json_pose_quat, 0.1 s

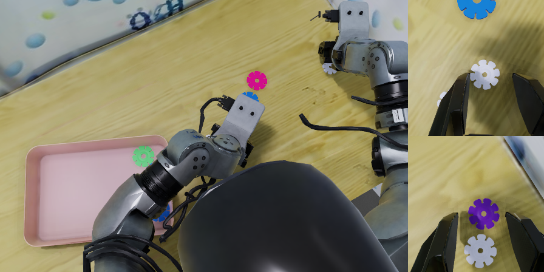R 334 -344 22, 50 -26 -83, -45 -89 0, 41. L 241 -85 20, 29 -39 -87, -80 -60 0, 41. Camera 87 48 713, 25 -11 -96, -39 -92 0
{"right": {"position": [0.334, -0.344, 0.022], "rotation": [0.069, 0.930, -0.222, 0.284], "gripper": 0.041}, "left": {"position": [0.241, -0.085, 0.020], "rotation": [0.114, 0.867, -0.430, 0.226], "gripper": 0.041}}

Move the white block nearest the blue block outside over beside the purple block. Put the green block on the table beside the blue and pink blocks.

{"right": {"position": [0.328, -0.329, 0.028], "rotation": [0.061, 0.934, -0.198, 0.290]}, "left": {"position": [0.245, -0.075, 0.031], "rotation": [0.112, 0.870, -0.419, 0.233], "gripper": 0.051}}
